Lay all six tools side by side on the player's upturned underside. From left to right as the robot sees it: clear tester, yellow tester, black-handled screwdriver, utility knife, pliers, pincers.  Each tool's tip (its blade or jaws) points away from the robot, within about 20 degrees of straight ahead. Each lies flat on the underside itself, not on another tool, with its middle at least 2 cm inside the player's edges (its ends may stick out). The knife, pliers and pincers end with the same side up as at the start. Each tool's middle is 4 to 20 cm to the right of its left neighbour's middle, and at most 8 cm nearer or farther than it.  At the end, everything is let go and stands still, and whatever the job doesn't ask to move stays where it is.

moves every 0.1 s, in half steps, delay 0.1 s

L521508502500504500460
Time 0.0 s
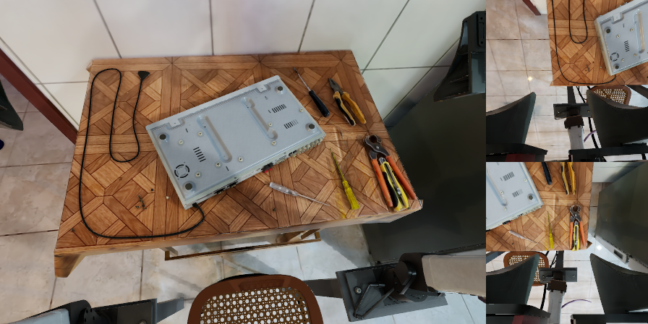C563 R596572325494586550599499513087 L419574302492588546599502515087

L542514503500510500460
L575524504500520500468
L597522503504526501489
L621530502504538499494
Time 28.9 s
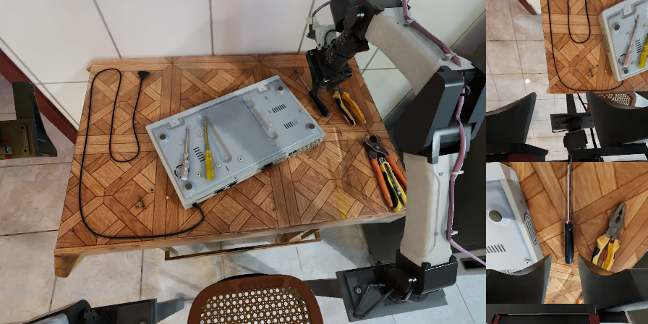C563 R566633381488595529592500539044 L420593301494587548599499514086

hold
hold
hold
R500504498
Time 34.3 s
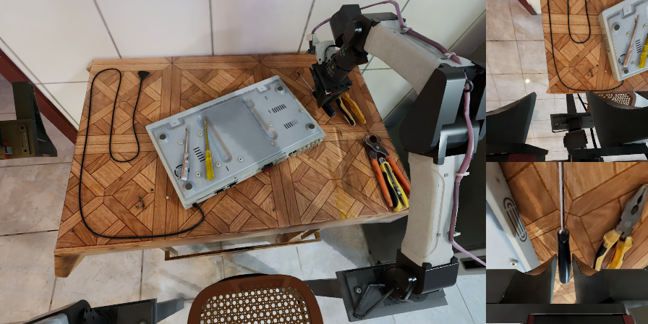C563 R569639376488597523592502540025 L420593301494587548599499514086

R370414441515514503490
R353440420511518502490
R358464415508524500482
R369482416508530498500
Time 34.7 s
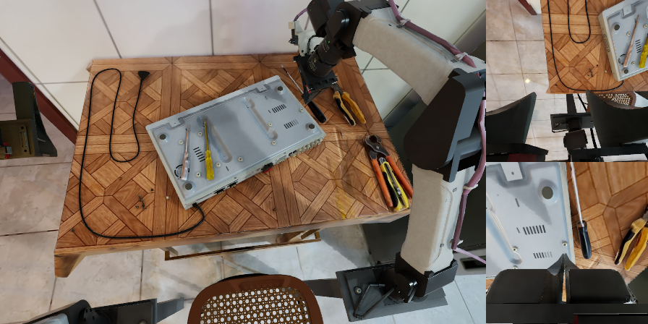C563 R549628365487596527592502539000 L420593301494587548599499514086

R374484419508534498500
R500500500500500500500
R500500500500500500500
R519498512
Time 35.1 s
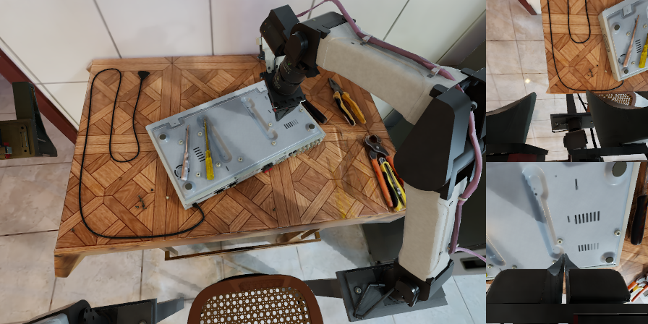C563 R534629354489596525594502534000 L420593301494587548599499514086

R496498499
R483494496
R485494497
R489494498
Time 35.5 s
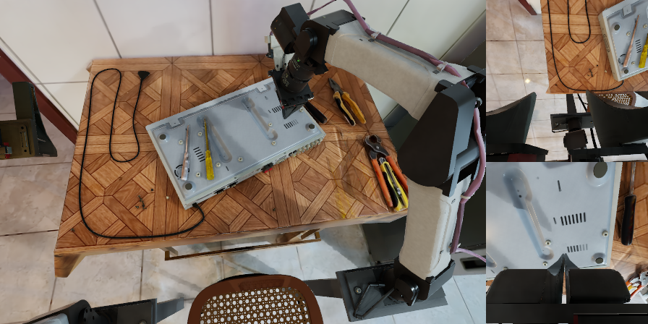C563 R537630355490596524594502534000 L420593301494587548599499514086

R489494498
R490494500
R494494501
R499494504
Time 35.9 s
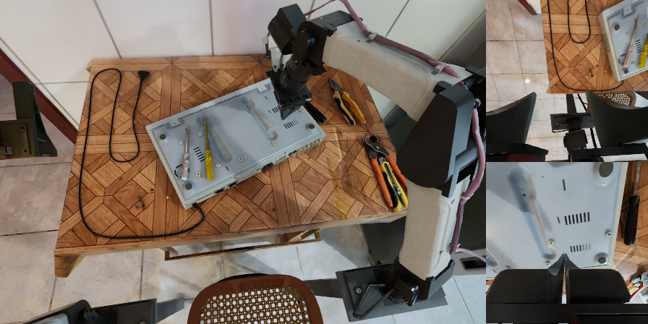C563 R535630354489596524594502534000 L420593301494587548599499514086

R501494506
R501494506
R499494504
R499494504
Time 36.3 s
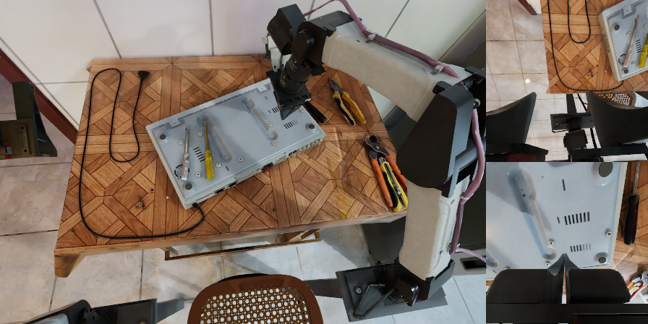C563 R535630354490596525594501534000 L420593301494587548599499514086

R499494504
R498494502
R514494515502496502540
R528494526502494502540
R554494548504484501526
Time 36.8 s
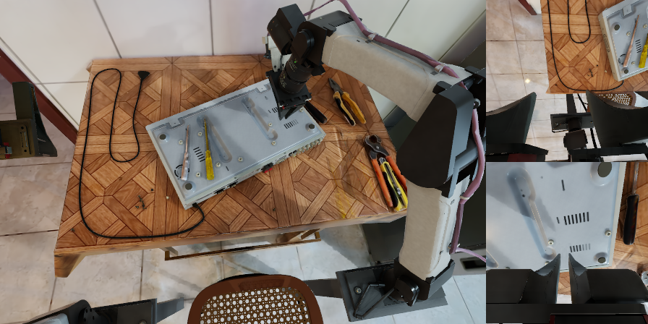C563 R536629354490596525594501534026 L420593301494587548599499514086

R578496565506476501500
R595504575507466503500
R595512575507458503500
R573520564505458503500
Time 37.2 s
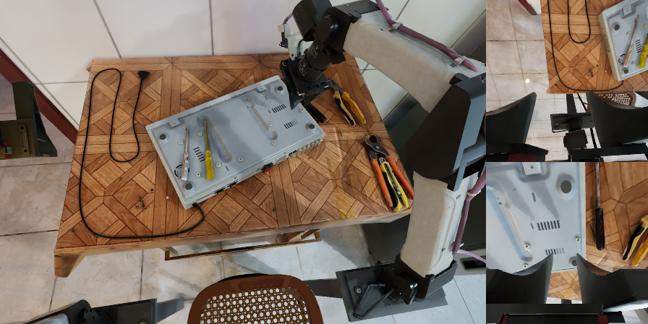C563 R548626364489595529591498541039 L420593301494587548599499514086

R557532553500462502500
R534546535497470503500
R522554524495476503500
R511546514495484503500
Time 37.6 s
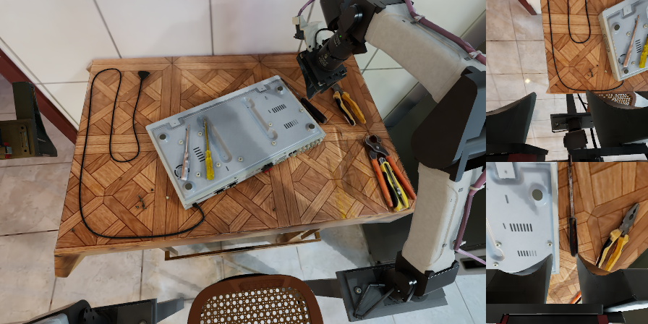C563 R558626372485594531585496553039 L420593301494587548599499514086

R506540509493490504500
R503538505493492504500
R503538505493494504500
R503536503493496504500
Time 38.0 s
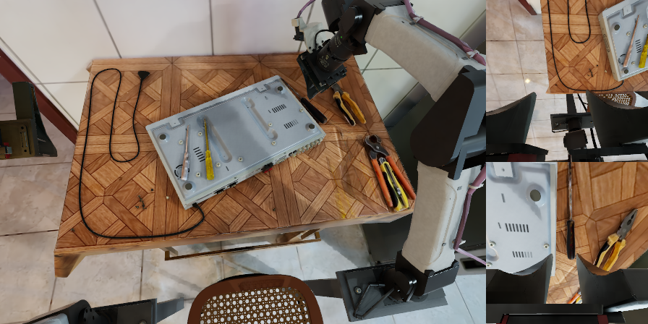C563 R559627373484594531582496556039 L420593301494587548599499514086

R503536503493496504500
R505530503495498503500
R502518502
R500506500
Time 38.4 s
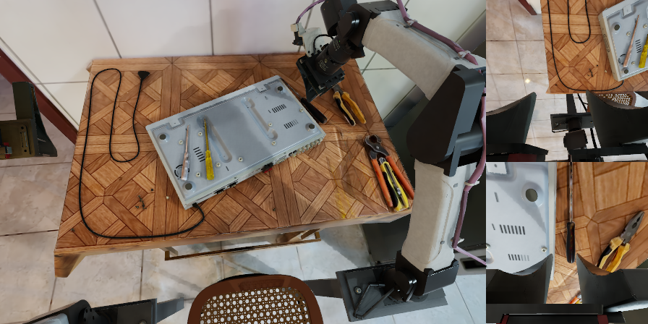C563 R559631373482594529582498557039 L420593301494587548599499514086

R499504496
R499504496
R501504496
R501504496
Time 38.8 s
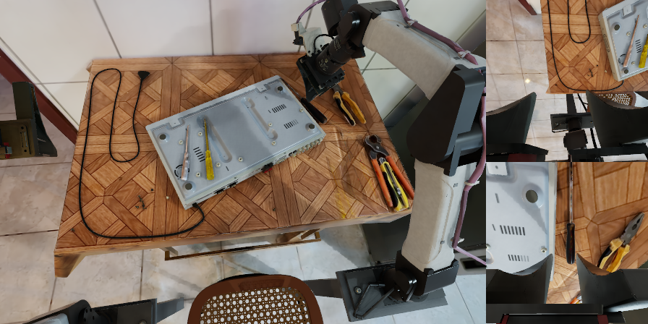C563 R559631374481594529582499558039 L420593301494587548599499514086

R501504496
R501504496
R502502498
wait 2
R504520501500498500505
R509540504500496500505
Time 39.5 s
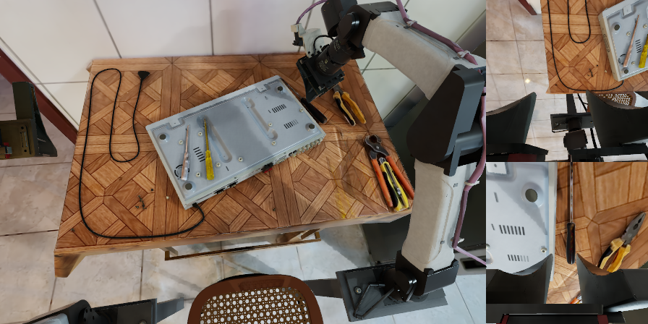C563 R559632374481594528582499558040 L420593301494587548599499514086

R511552502
R508554500
R506548499
R503544495
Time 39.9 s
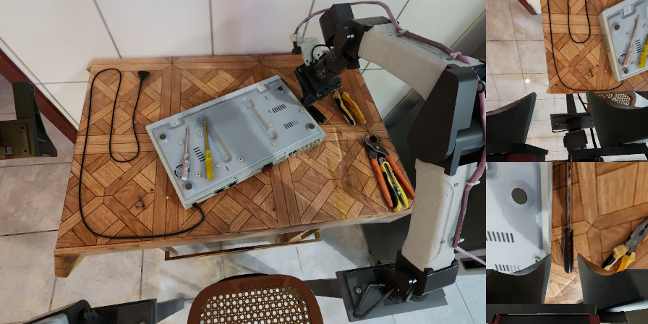C563 R560639374481594529581498559044 L420593301494587548599499514086

R502534498
R500528498
R499520496
R497516495
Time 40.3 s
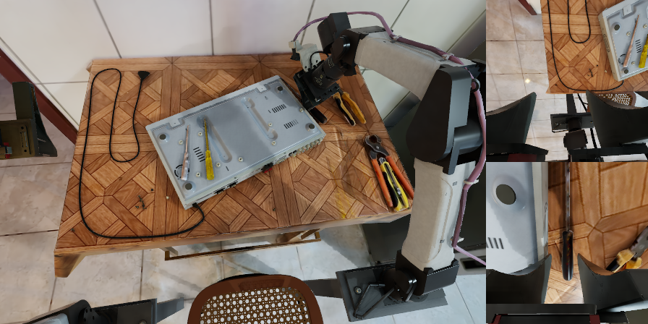C563 R561643375481594529581498559044 L420593301494587548599499514086

R497512495
R497510497
R497510497
R495510497
R495508497
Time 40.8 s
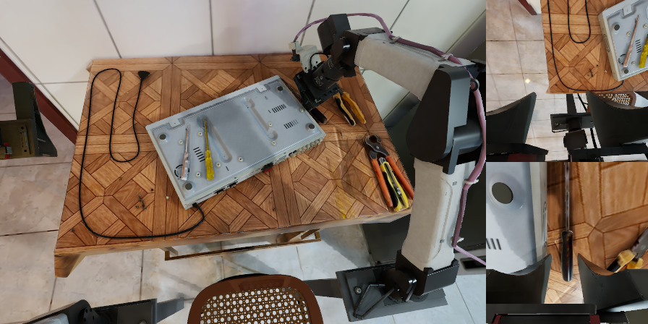C563 R561644374481594529581498559044 L420593301494587548599499514086

R495506497
R498502498
hold
hold
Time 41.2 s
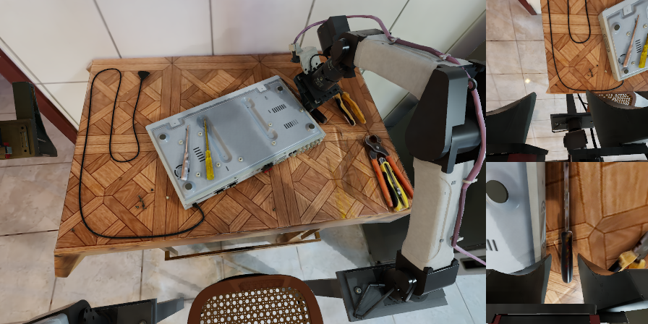C563 R561645374481594528581498559044 L420593301494587548599499514086

R498500498498500500460
R498500498498500500460
R500498500500500500476
R500498502500500500476
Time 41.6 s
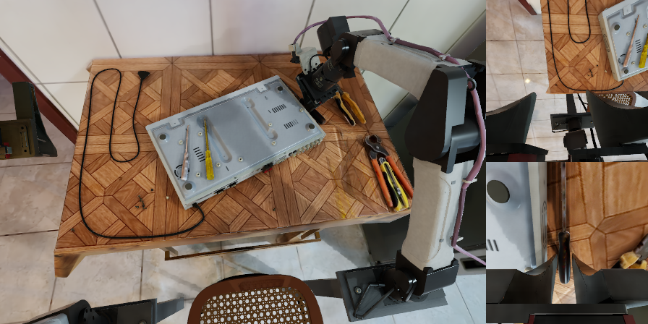C563 R561645374481594528581499559024 L420593301494587548599499514086

R500498500500500500476
R500476500
R500456500
R497418507504502499490
R494384518510504500490
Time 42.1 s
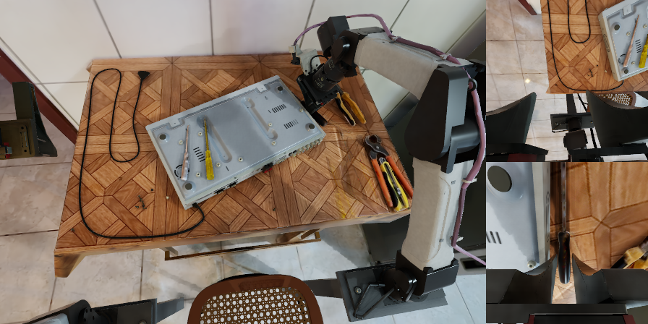C563 R561643371481596523581502559025 L420593301494587548599499514086

R461372500515510501490
R429376477515516501490
R393402442512524499490
R373406434519532502490
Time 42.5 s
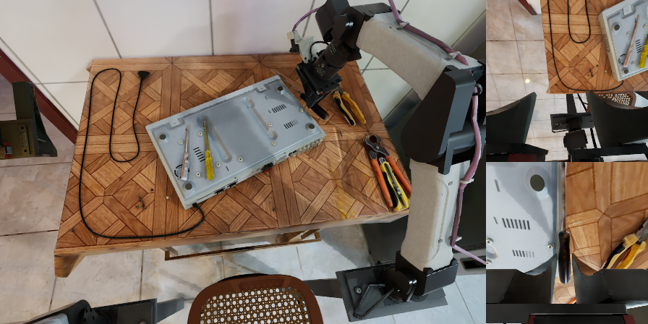C563 R555633367483597520582503557025 L420593301494587548599499514086

R373416426521540502490
R380434422519548502490
R389452422516554500490
R389460422516556500490
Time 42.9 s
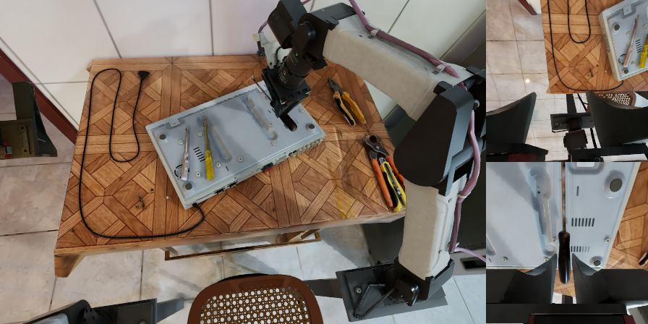C563 R531627353485596523588502548025 L420593301494587548599499514086

R387460425516554500490
R387462425516552500490
R394472448519546504490
R407496459517540502490
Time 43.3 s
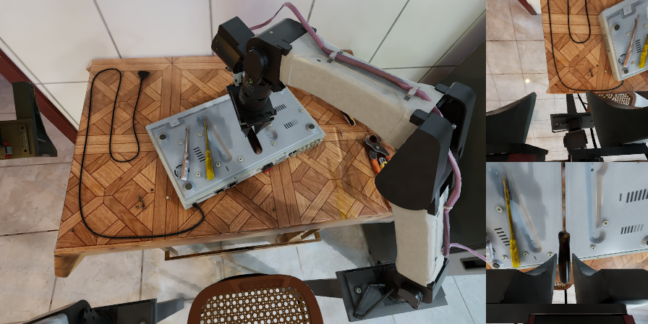C563 R511625336491596526595500532025 L420593301494587548599499514086

R442520478515534501490
R462528494515528501490
R482524510515522501490
R499528513512516499490
